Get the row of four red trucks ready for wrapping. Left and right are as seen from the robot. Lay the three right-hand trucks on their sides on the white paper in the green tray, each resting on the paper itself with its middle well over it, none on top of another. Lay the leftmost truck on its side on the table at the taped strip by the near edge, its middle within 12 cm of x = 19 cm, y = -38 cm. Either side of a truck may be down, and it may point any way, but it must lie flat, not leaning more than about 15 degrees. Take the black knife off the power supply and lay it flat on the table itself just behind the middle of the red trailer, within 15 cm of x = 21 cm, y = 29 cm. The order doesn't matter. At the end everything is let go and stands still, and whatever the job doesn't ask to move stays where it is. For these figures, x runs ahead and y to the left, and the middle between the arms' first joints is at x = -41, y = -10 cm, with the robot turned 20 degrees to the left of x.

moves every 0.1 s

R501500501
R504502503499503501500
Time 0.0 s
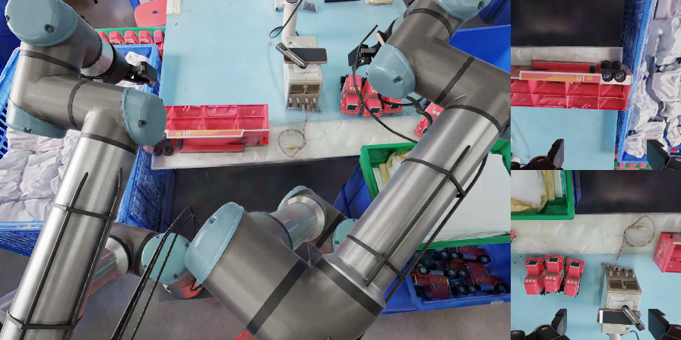C562 R571627390497587548400501492087 L426629378497588547400500494087

R509504507498506502500
R515507512496510503500
R520510518494514505500
R526514523493518506500
R531518529492522507500
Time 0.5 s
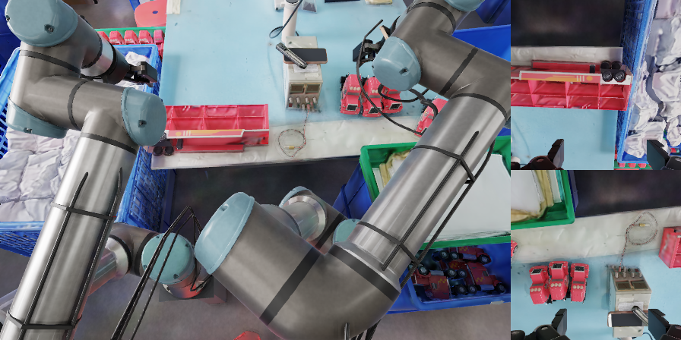C562 R576630394498589545400496504087 L426629378497588547400500494087

R535523534491526507500
R539528540490529507500
R541533544489532507500
R543538549489535506500
R543544552489537505500
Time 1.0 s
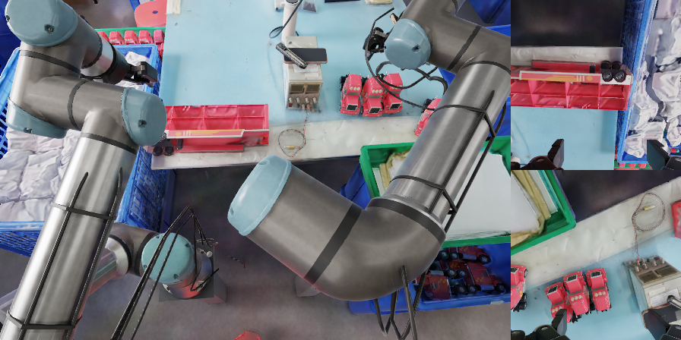C562 R587638406503594535406491534087 L426629378497588547400500494087

R542549555490539504500
R541554558490540503500
R539559559491541501500
R536563560492542500500
R533567559494542498500
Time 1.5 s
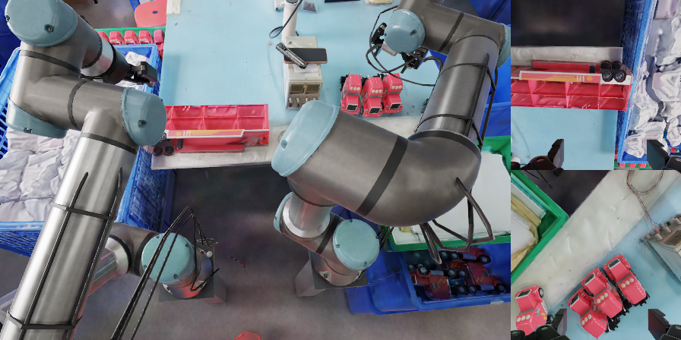C562 R600655422512597521429494570087 L426629378497588547400500494087

R529569558495541497500
R526571556496540495500
R522571553497538494500
R518571550498536493500
R514569546499534493500
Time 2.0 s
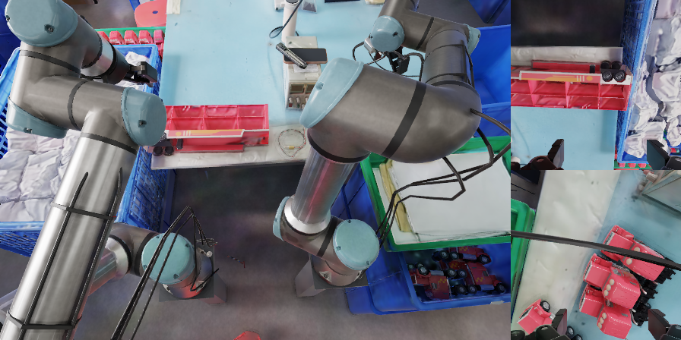C562 R608676438523597509463500593087 L426629378497588547400500494087

R511565541501531493500
R508560536501528493500
R506554531502524493500
R504546526502520494500
R503537521502516495500
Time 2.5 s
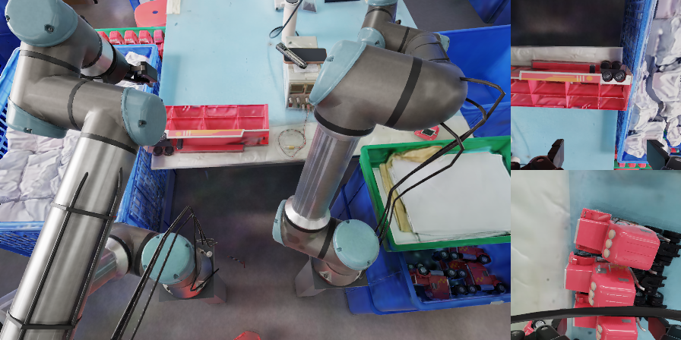C562 R611693449531595502490501600087 L426629378497588547400500494087

R502527515501511496500
R501517510501507498500
R500510506500504498500
R500505503
R500503502
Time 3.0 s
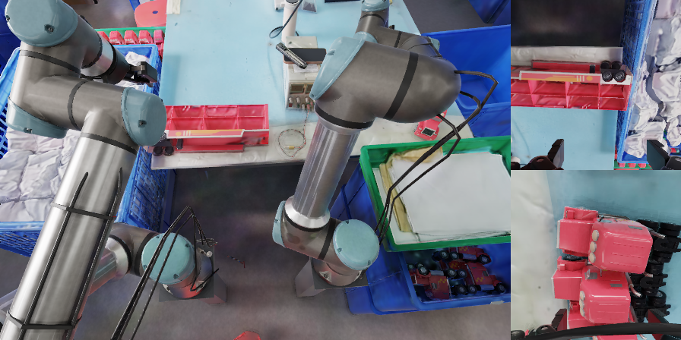C562 R611698451534594500498501600087 L426629378497588547400500494087

hold
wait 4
R501503501
R502507500
R503511500
R504514499500501501500
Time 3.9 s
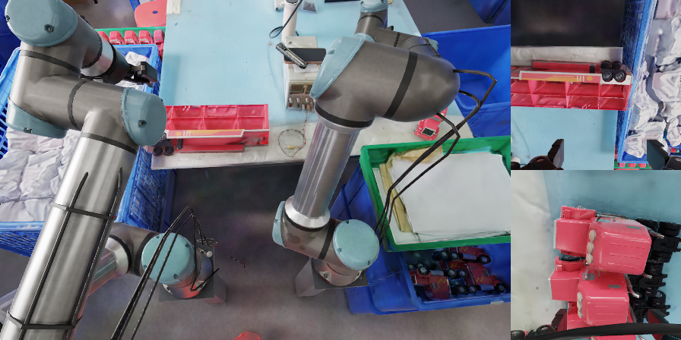C562 R611699452535594500498500600087 L426629378497588547400500494087

R505516498
R506516498
R505515498
R504512498
R504511498
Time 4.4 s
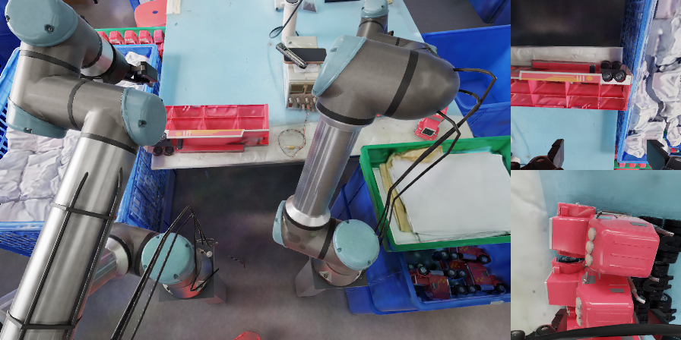C562 R613704452534594500499500600087 L426629378497588547400500494087

R504511498
R504510498
R504510498
R503509499
R503509499
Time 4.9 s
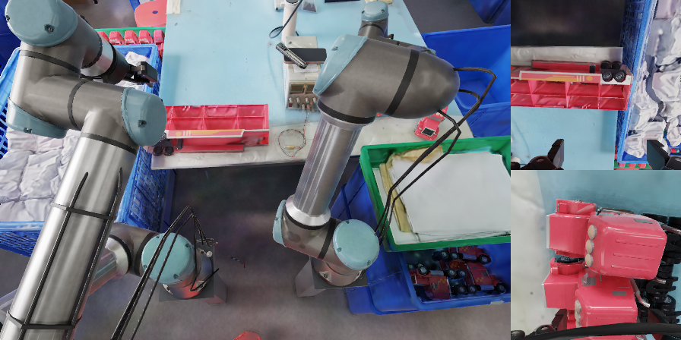C562 R614707452534594500499500600087 L426629378497588547400500494087

R503508499
R502508499
R502507499
R502506498
R502506498
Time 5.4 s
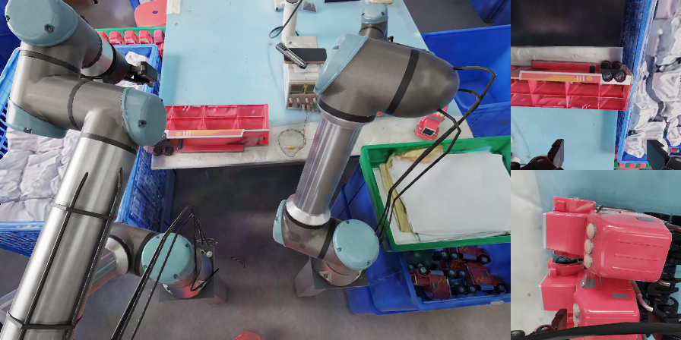C562 R615708452534594500499500600087 L426629378497588547400500494087

R502505498
R502505499
R502505499
R502505499
R502505499
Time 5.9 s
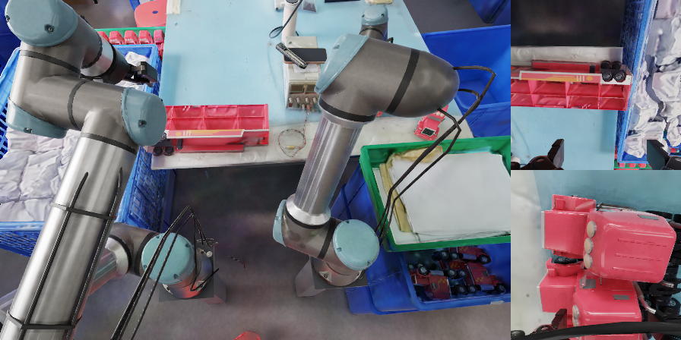C562 R615710452534594500499500600087 L426629378497588547400500494087

R502505499
R502505498
R501505498
R501505498
R501504499
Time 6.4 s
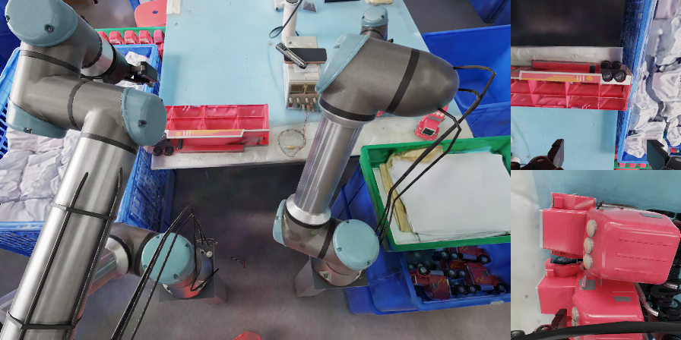C562 R615711452534594500499500600087 L426629378497588547400500494087

R501503499
R501502499
R501501499
hold
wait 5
R499500499500500500460
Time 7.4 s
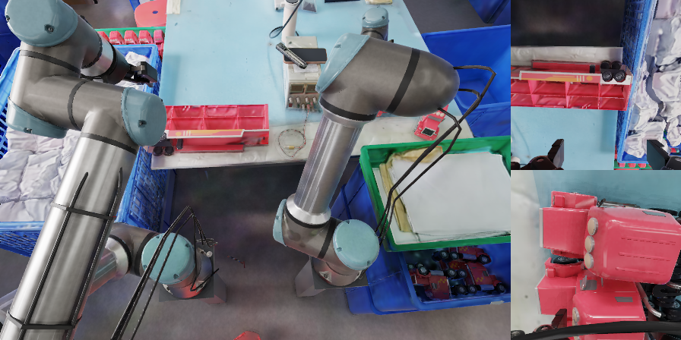C562 R616712451534594500499501600087 L426629378497588547400500494087

R499500500500500499460
R499500500500500499460
hold
R500499501501500500460
R500499501501500500460
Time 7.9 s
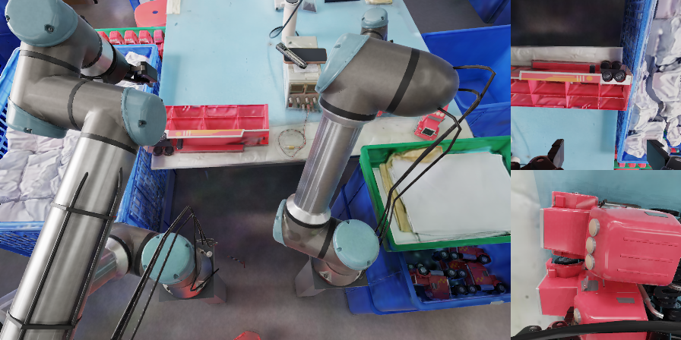C562 R616712451534594500499501600068 L426629378497588547400500494087

R500499501501500500460
R500499500500500500460
hold
hold
hold
hold
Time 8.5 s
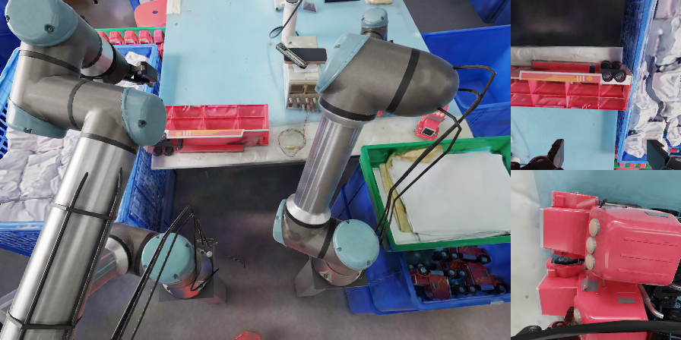C562 R616712451534594500499501600068 L426629378497588547400500494087

R500481500
R500463499501500501490
R504448487501500506490
R508438475501500511490
R512437459500500518490
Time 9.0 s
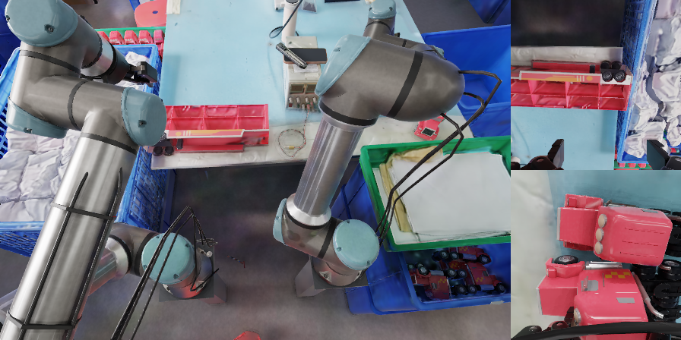C562 R616702448530595500499501600068 L426629378497588547400500494087

R515438448500500522490
R517440441500500526490
R518441437500500527490
R518442435500500528490
R518442434500500528490
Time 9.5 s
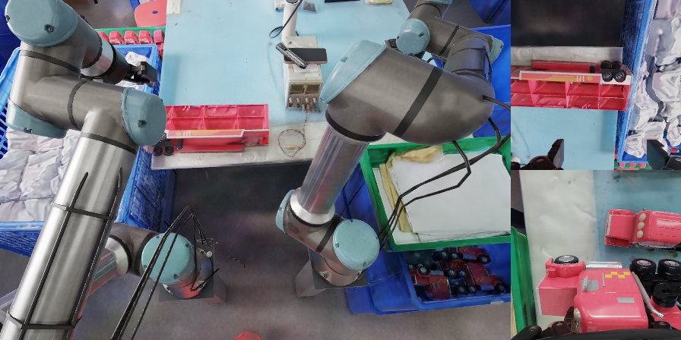C562 R621687433508600499499501600068 L426629378497588547400500494087

R518442433500500528490
R518442433500500529490
R518441433500500529490
R518441433500500529490
R518441433500500528490
